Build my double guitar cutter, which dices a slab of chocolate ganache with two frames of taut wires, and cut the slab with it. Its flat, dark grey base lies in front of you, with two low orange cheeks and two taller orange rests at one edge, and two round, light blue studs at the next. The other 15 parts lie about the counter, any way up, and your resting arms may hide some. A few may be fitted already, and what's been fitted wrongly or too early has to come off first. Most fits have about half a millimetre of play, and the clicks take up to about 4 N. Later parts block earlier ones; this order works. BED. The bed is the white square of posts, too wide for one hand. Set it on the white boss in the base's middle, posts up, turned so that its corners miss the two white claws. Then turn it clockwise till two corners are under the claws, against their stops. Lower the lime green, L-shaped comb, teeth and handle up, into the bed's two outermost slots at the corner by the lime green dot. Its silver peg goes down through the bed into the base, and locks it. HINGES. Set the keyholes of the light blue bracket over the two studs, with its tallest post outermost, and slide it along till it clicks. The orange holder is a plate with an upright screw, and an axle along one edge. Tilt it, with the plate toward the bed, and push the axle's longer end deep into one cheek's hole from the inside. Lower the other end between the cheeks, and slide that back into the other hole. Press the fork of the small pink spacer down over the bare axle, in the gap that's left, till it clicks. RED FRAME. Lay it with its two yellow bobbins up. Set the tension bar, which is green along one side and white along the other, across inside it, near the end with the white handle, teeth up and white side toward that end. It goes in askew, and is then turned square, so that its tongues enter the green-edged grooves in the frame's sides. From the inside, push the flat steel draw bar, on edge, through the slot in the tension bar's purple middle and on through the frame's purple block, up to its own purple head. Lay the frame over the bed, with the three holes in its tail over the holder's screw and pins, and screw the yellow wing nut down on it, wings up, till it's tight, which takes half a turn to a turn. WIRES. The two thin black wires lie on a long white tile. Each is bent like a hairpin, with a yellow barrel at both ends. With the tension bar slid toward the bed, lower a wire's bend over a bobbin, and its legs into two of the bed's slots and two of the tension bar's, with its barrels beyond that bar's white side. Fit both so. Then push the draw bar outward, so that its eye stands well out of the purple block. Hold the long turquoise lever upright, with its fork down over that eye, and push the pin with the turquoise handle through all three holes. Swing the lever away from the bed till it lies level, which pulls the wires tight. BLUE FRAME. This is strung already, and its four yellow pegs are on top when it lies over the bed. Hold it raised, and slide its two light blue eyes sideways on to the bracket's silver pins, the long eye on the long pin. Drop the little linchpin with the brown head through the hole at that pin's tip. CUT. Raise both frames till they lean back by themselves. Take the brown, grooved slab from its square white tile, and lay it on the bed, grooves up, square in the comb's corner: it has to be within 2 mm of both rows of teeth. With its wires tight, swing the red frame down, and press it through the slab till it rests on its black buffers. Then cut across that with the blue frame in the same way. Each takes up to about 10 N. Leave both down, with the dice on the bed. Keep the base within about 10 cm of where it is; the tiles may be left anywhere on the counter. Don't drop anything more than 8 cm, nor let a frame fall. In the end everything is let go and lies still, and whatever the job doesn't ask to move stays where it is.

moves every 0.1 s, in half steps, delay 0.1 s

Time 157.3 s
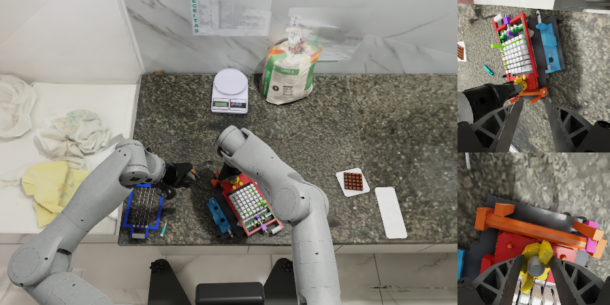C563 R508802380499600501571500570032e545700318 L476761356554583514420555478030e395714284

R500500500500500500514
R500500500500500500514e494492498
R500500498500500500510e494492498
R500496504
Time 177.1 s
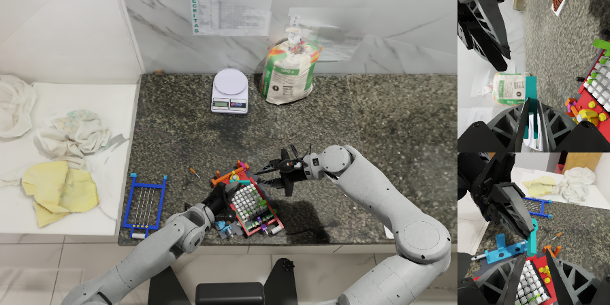C563 R525758361416555503490480597028e607689292 L514766361561532572498592461013e412757265

R504504506530474496500 L502494498471484484490
R504502506530474498500 L502496498469484484490
R502500506530476498500 L502494500469484484490
R504502508530476498500 L502492500469484484490e536520506
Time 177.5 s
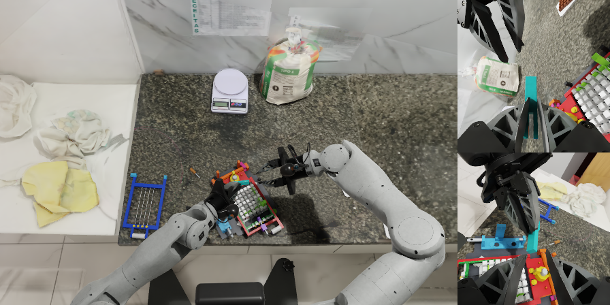C563 R525759361417556498471460587028e605690294 L514766360556543571513580441013e417760266

R502500506528474498500 L502492500471484484490e539520508
R502502506516486499500 L502494500471484482490
R500500506 L502496500469484484490
L500494502469484484490
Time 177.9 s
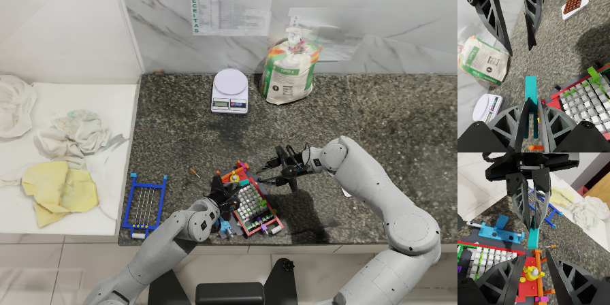C563 R526759362418557496461450578028e603690296 L513766359553554565531559426013e425764268

L502492504471484484490
L500494504483490491490e530510506
Re504508498 L502494504e520508499
Re504508498
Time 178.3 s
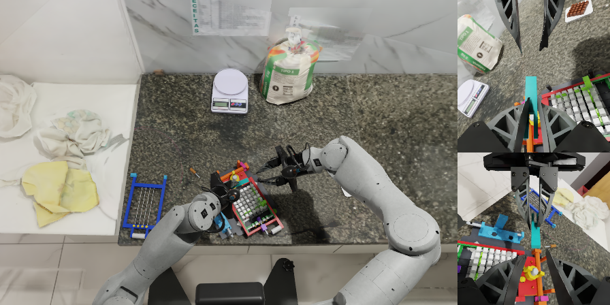C563 R525759362418557496461450577028e604690296 L514765360552558563538550422013e428765270

hold
hold
hold
hold
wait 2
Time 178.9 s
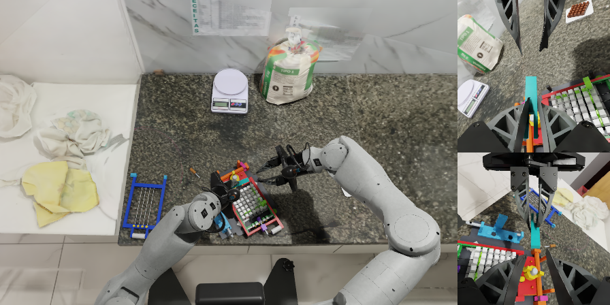C563 R526759362418557496461450578028e604691296 L514765360552558563538550422013e429765270

hold
R476514499
R454528497500500498500
R449530491
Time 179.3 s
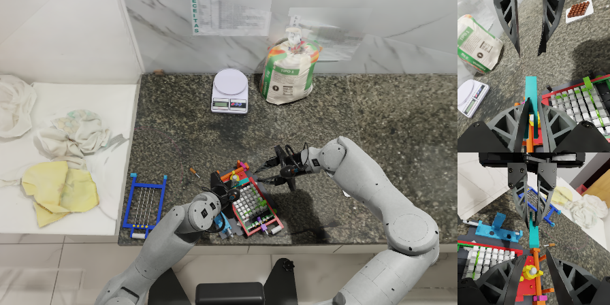C563 R522761362418558497462450578028e603691297 L514765360552558563538550422013e430765269

R461522492 Le515510491
R480512495500498500478 Le515510491
R492502496500498500478
R496498498500500500489
